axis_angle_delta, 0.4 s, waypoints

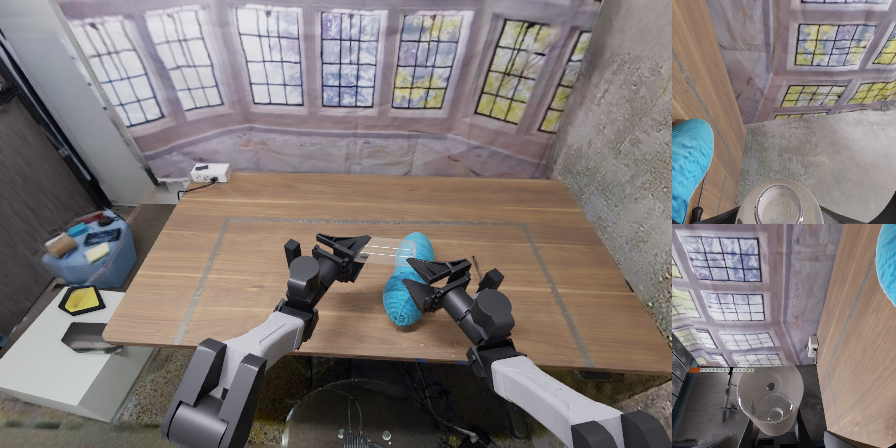R 391 -69 229, 87 49 -1, -1 0 -100, 74. L 452 26 236, 87 -50 0, 0 0 100, 58. Camera -46 61 842, 69 5 -72, 5 -100 -2

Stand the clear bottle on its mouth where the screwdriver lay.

right position: 4.9 2.0 0.8; rotation: 0.09 -0.18 -0.98 4.2
left rotation: 0.35 0.49 -0.80 0.4; gripper: 4.0
